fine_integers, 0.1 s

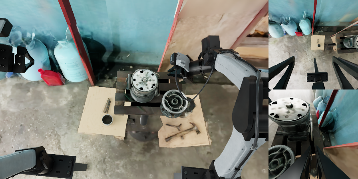R 404 -148 80, 9 77 -64, 99 -3 11, 14. L 273 351 310, 48 -1 -88, -2 -100 0, 98. Camera 7 -26 760, 41 4 -91, 9 -100 0
40372,-14833,7956,-17140,-17474,-9147,1398,27313,35143,31030,30383,-282,7749,9820

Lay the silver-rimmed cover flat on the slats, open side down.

38561,-16412,7224,-18446,-15042,-8378,5571,27307,35136,31038,30380,-287,7750,9820
